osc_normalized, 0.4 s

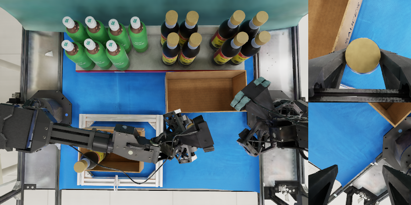R -29 -259 321, 0 1 -100, 67 -74 -1, 54. L -47 -104 228, 19 -56 -80, -95 -32 0, 35. Camera 3 2 870, 6 2 -100, 0 -100 -2

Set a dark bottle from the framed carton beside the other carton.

[0.000, 0.000, 0.000, 0.000, 0.000, 0.000, -0.80, 0.003, 0.001, -0.026, 0.010, 0.001, 0.003, -0.79]
